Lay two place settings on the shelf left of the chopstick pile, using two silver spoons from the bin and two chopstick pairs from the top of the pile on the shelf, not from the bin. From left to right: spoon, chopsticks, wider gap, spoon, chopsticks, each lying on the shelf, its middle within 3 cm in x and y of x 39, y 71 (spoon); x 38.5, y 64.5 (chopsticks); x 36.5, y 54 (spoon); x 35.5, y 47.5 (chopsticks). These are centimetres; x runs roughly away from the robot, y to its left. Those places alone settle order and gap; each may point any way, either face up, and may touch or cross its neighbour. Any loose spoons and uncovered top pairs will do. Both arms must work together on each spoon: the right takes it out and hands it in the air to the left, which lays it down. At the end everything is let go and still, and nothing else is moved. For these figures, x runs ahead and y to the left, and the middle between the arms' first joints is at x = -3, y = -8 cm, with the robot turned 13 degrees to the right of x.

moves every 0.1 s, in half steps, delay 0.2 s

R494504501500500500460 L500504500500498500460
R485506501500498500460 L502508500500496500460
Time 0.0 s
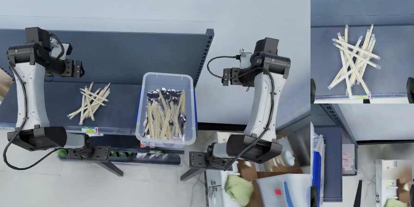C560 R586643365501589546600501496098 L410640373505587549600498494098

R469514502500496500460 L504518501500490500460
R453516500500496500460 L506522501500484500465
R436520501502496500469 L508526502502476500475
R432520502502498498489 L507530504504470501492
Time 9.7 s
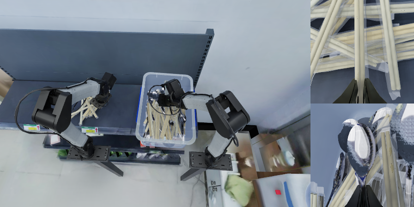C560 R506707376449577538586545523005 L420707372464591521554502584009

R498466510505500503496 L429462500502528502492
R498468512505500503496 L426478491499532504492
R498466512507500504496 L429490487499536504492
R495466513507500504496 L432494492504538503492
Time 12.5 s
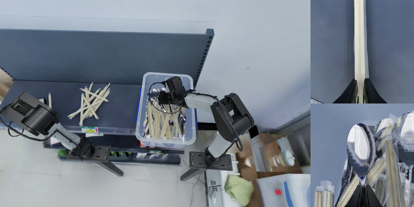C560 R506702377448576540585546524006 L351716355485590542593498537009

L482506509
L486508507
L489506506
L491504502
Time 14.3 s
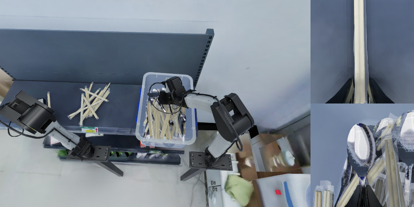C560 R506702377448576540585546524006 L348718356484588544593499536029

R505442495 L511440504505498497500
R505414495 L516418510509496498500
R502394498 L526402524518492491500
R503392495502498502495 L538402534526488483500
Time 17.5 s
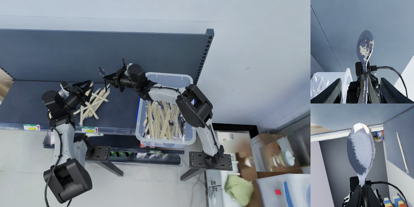C560 R437661382404509527505599484006 L424661373549511587503401511041

R478470518498508518495 L534464495519506498500
R483478511500506512495 L525468497516504499500
R490480510500506510495 L523470497516504501500
R490478510500506510495 L527472495516506501500
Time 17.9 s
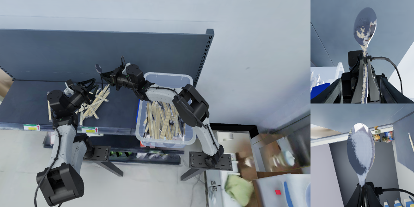C560 R434658384405503530497598482005 L430658374553506585499400508041

R490480510500506510495 L528472494516506503500
R490482510500506508496 L524472495516504503500
R490482510503504507495 L517474495516504503500
R492482511503504507496 L517474495516504501500
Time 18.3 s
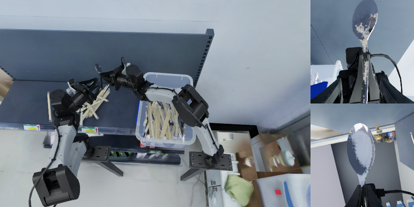C560 R434657384405501531495598481005 L433658374554506584499400508041

R494486507501504506495 L519472496516504501500
R497492504 L520474494516506501500
R498498502 L513474495514504501500
L507474495514502501500
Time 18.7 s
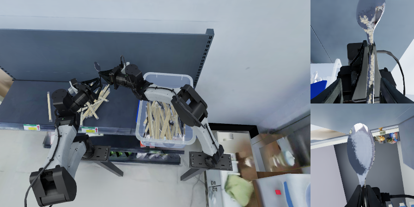C560 R433655385405499532493598482005 L436658374556506583499400508041

L507474493514502501500
L507474493514504501500
L507474493514504501500
L507476493514504501500
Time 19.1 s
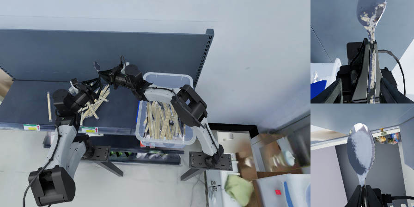C560 R432655385406498533492598482005 L436658374555506583499400507041

L506482493512502502500
L505488495508502502500
L502496498
hold
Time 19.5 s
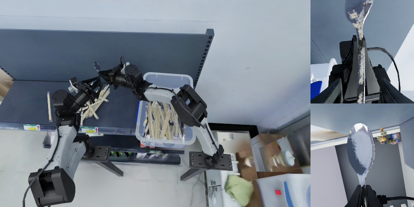C560 R432655385406498533492598482005 L436655374556501583500400502041

L500504500
L500506500
L500506500
L500504500
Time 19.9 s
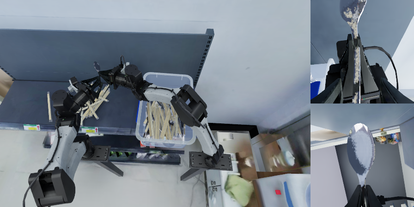C560 R432655385406498533492598482005 L437654373556500583500400500041

hold
hold
L500504500498500500460
L500506500498500500460
L500508500498500500481
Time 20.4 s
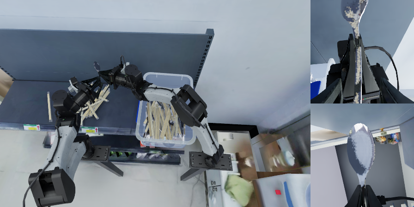C560 R432655385406498533492598482005 L437654373556500583500400500031

L502508500498500500494
L502508500498500500494
L502508500496500497494
L502508500
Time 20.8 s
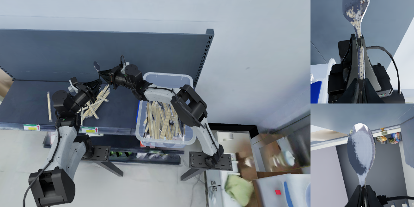C560 R432655385406498533491598481005 L437655373556500583501400500007

L502506500
L502506500
L500506502
L500506500
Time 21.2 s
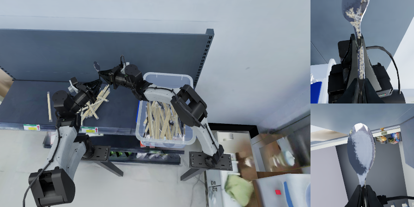C560 R432655385406498533491598481005 L437655373556500583501400499007

L500506500
L500506500
L500504500
hold
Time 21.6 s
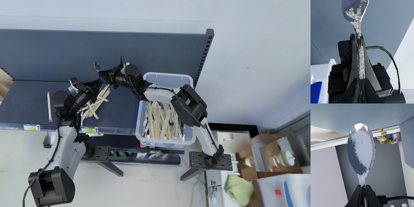C560 R432655385406498533492598481005 L437655373556500583501400500007

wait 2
R500498500504500501516
R500498500502500500516
R500498500502500500512
L500496500505500505495
L500496500505500505494
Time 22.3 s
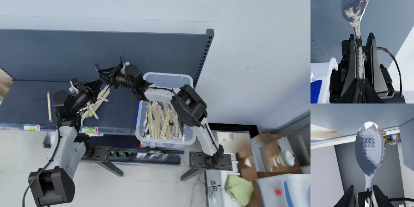C560 R432655385406498533493598484020 L437656374556501583498400503007

L500496500505500505494
R507498497 L500496500505500505494
R513500495 L500496500505500505494
R533500488 L492496498
R550500484496500497500 L484494499
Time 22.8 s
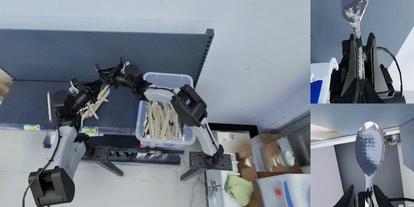C560 R432655385406498533493599484020 L437656374556502583499400503007

R570488478502500492500 L464494497
R584468479508498489500 L446492495
R594460481516498481500 L434496494502498509494
R595470483518496473500 L434496493499500516494
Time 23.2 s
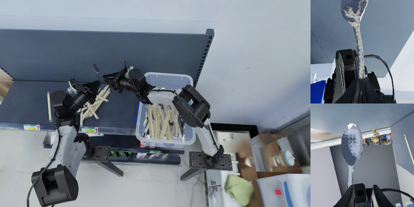C560 R439661382406503533497598482020 L433657374555503583499400504007

R594488481517496465500 L434500494495500525494
R590508478517494459500 L433500496494498531494
R591522476514494454500 L433512498489496534494
R593528474514494452500 L431524498484494536494
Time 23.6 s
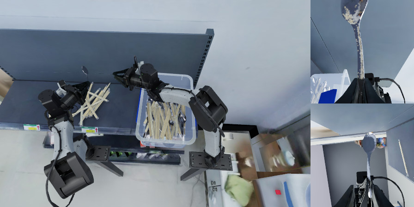C560 R453655382406509534507599492020 L419659374549510587505401509007

R595530473512494451500 L429530498484492538494
R597532473512494451500 L427530497484492540494
R598532471512494451500 L425530499483490541494
R598534469512494451500 L420528500483488541494
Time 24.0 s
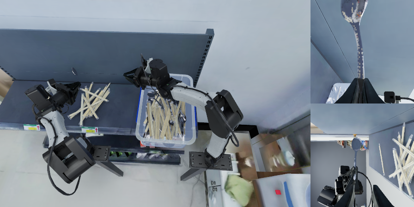C560 R466655381409524535526597501020 L407664375541526587519404519007

R596538469510492451500 L416524501483486543494
R592540468510492451500 L412526502481484543494
R584544470509490449500 L407524503480484545494
R574546470509486447500 L405524503480484545494
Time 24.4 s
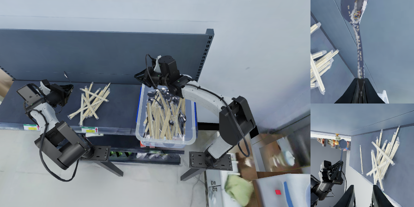C560 R479656379415539536545589510020 L395670375531541586533411530007

R563544474509484445500 L408526499480488547494
R555534479513482446500 L413526494478492548494
R551532482513482446500 L418528489477500550494
R553542482512482443500 L423530486475504552494
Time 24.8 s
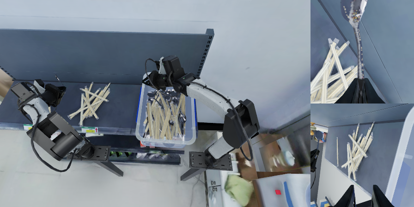C560 R488662376424555533563576519020 L383676376517555582547422542007

R552552484510482441500 L426532483475510554494
R553558482509482438500 L429532479473512554494
R553554482508482440500 L427532479472514556494
R553550480508482440500 L427530479472514556494
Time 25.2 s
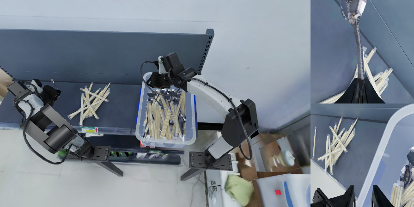C560 R493665376435569533576557531020 L374682374506567574564441548007

R552546478508480440500 L426530481472514556494
R551544480508480440500 L424528480472514556494
R553544480508482440500 L418526483474512558494
R553544482508482440500 L415524485476512558494
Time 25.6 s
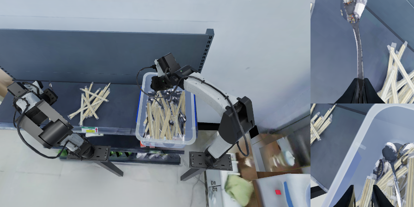C560 R498671376451581533584534542020 L366690371497577563580464548007

R551552482507484448500 L413524484476512558494
R546556485505488454500 L418528483474512558494
R540564486503492466500 L420534481473512554494
R534576483497496473500 L421538479473512552494
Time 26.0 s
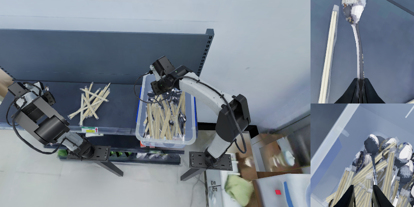C560 R502676375467588535585511552020 L357695369482582554590491544007

R528568485496498481500 L416538483479508545494
R520550490497500487500 L414538482484506538494
R514528493498500491500 L410538483492502529494
R512518490497500493500 L413536488498500522494
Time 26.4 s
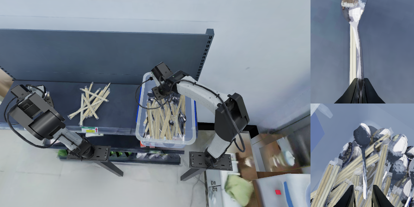C560 R505685374475591535584502554020 L348703366469584545592515536007

R515516489495502493500 L432522494501500516494
R517518485496502491500 L441516498501500513494
R518518483494502491500 L446506503506500511494
R518518483494502491500 L446506505506498509494
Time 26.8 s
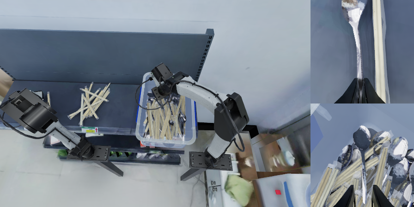C560 R505685375475590536584502555020 L339712363465584541592522533007

R515514485493502493500 L452502506506498509494
R513512486495502493500 L457498510508498510494
R510508490495502495500 L463496511509498508494
R506504493 L465498509507498506494
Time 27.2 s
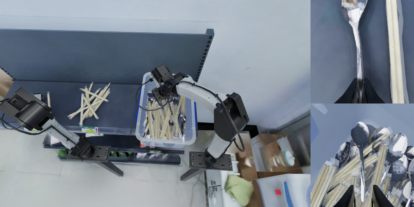C560 R506687374477591535584500554020 L335716362464584540591524533007

L470502506505498505494
L475504503505498503494
R500496502 L479506502
R498496502 L484510501
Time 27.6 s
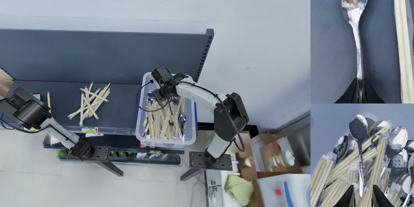C560 R507688373479592533584499554020 L332717363462582542591525533007

R497496504 L486508499
R497496504 L490506498
R497496504 L491506496
R497496504 L493506494
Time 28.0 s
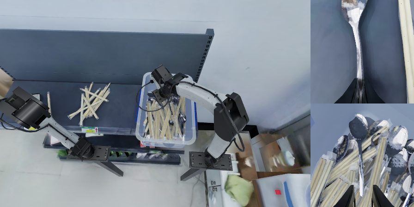C560 R507688373479592533584499554020 L331717364461581544591526533007

R497496504 L493506494
R497496504 L493504494
R497496504 L493504494
R497496504 L495504495
R498496502 L497504495
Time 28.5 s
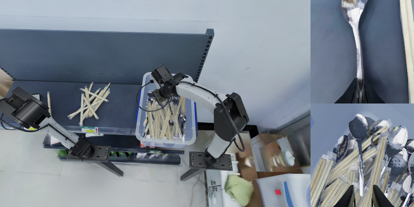C560 R507688373479592533584499554020 L331718364461581544591526533007

L499502496
L501502496
L501502496
hold
L503502496
L501502496
L502502498
L502502498
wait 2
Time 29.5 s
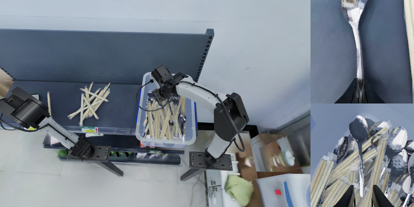C560 R507688373479592534584499554020 L330718364461581544591525534007

L502502498
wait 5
R497506504 L502500498498500500518
R497512505500498500500 L502498498498500500518
R489530512 L504484499500500500514
R484542517502496502500 L515474499
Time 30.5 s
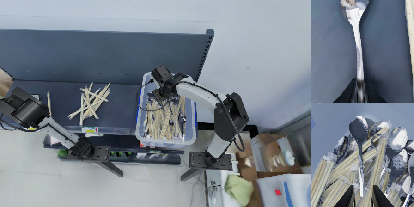C560 R507688373479592534584499554020 L329718363460581543590526535016

R479560524502494502500 L525454497
R478572526502492502500 L531436500502500498500
R479580522500492500500 L539426510508496502500
R482580519500490500500 L549428520509492504500
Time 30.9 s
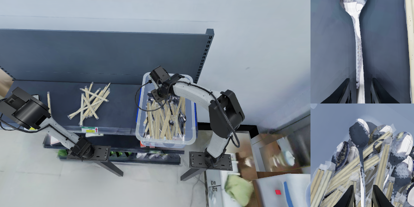C560 R504693376479592534584499554020 L332716361463584539591524535024

R485568511502492500500 L566446528510488502500
R491558506502492502500 L578460528509484498500
R495544503502494502500 L578466526509480496500
R498534502 L575464524511476498500
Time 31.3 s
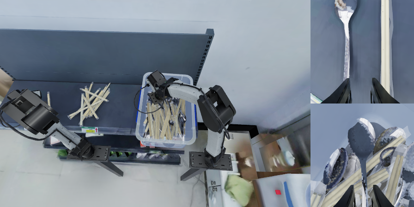C560 R502704379479592533583499556020 L341709362462584538589523539024

R500524498 L573462523513474499500
R503520495 L573462523513474499500
R506518493 L573464523513472499500
R506518491 L571466523511472496500
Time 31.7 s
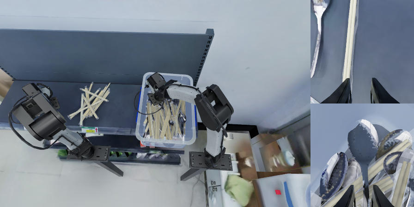C560 R501707380478591534583499556020 L355706366462586534587520546024

R506518491 L573468521511470496500
R506518491 L572468519511470496500
R506516493 L571464521513470497500
R505510497 L568458524515468497500
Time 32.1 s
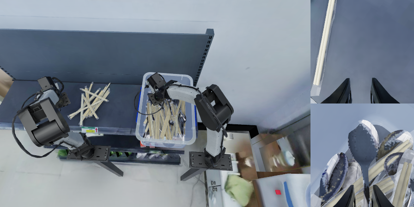C560 R501708379477591534582499557020 L369703369462587530582517554024

R502504500 L568454528517468497500
L567452532519468498500
L568456528517468497500
L570460527515468495500
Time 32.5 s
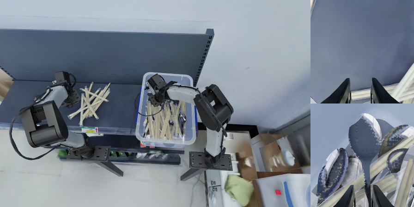C560 R501709378477592533581499558020 L382701371462589526577515562024

L570470525513468495500
L573482521511468494500
L574492517511468494500
L574496517511468494500
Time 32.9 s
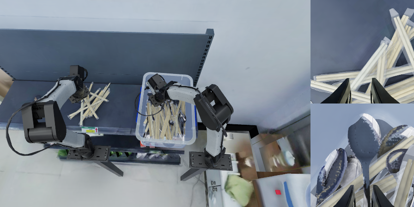C560 R501710379477592533581499558020 L395697375461589524570512570024

L574498519511468494500
L575500522514468493500
L571500521514470493500
L564500517512472492500
